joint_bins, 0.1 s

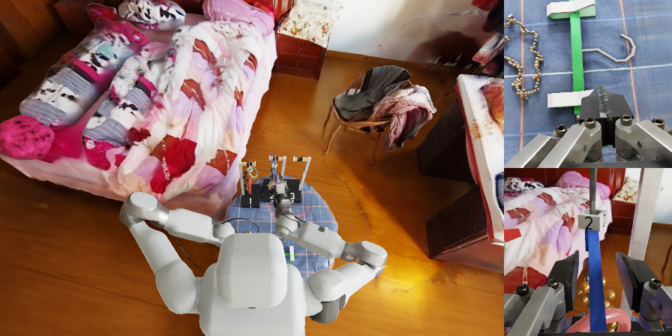R joints -23 43 -42 114 58 1 57, 596 -104 285, 98 10 -18, 10 -100 0, 36. L joints -30 -52 101 -125 -67 24 -1, 241 -31 117, -3 -52 -85, -100 2 2, 0. Camera -100 -13 1442, 53 2 -84, 2 -100 -1

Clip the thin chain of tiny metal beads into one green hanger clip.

125 124 127 137 126 128 133 93 128 128 128 128 128 128 128 0
